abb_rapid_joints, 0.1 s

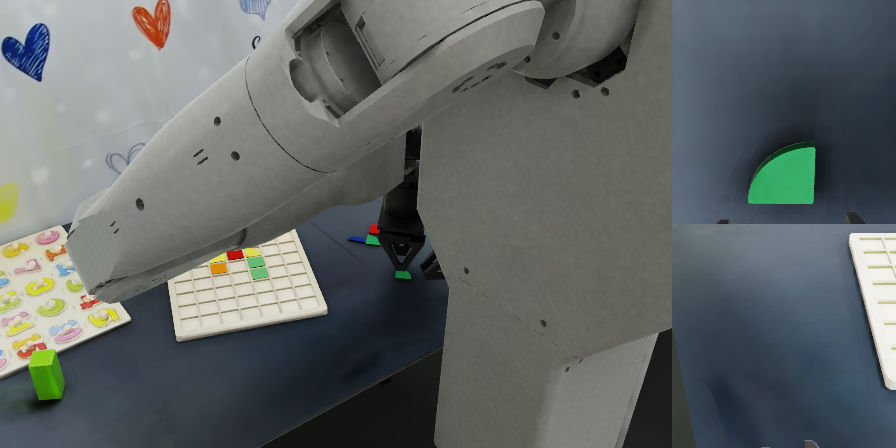R joints 41 -39 26 129 -1 -4 23, 190 -5 118, 38 86 -33, 91 -41 -1, 10. L joints 42 27 -89 -110 -44 36 83, 307 -64 39, 0 -1 -100, -66 75 0, 35. Camera -370 612 779, 63 -51 -58, -63 -78 0
T_ROB_R: MoveAbsJ [40.8,-38.9,26.1,128.8,-0.7,-3.6,22.8], vmax, fine, tool0;
T_ROB_R: g_MoveTo 10.4;
T_ROB_L: MoveAbsJ [42.4,27.5,-89.4,-109.5,-43.6,36.0,83.2], vmax, fine, tool0;
T_ROB_L: g_MoveTo 35.3;

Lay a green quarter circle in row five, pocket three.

T_ROB_L: MoveAbsJ [41.9,27.3,-89.3,-108.2,-43.4,36.6,82.2], vmax, fine, tool0;
T_ROB_L: g_MoveTo 35.8;
